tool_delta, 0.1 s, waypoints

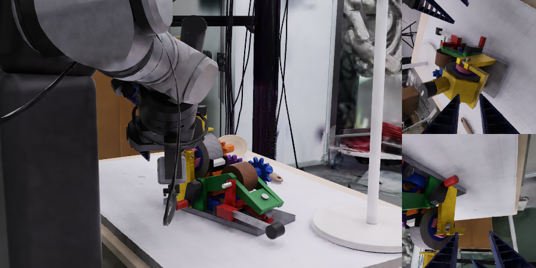R -71 253 1003, -9 69 72, -99 3 -15, 42. L -88 194 1152, 47 75 -48, -70 64 31, 27. Camera 385, 0 21 98, 100 0 0

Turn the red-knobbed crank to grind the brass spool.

R501500500500501498499 L496500499501500501502
